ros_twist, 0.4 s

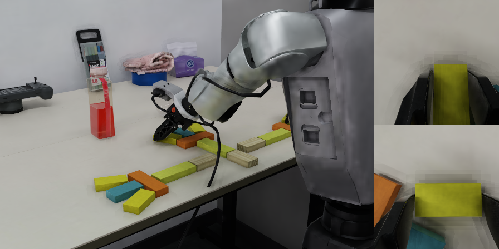R 285 -267 18, 50 26 -83, 44 -90 -2, 59. L 397 62 15, 62 31 -72, 45 -89 0, 29. Camera -393 630 386, 73 -60 -34, -63 -77 0

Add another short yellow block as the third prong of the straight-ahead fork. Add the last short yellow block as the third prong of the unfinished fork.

right_twist: {linear: {x: 0.002, y: -0.003, z: 0.002}, angular: {x: -0.01, y: -0.01, z: 0.00}}
right_gripper: {position: 0.023}
left_twist: {linear: {x: 0.000, y: -0.004, z: 0.000}, angular: {x: -0.01, y: 0.00, z: -0.02}}
left_gripper: {position: 0.000}
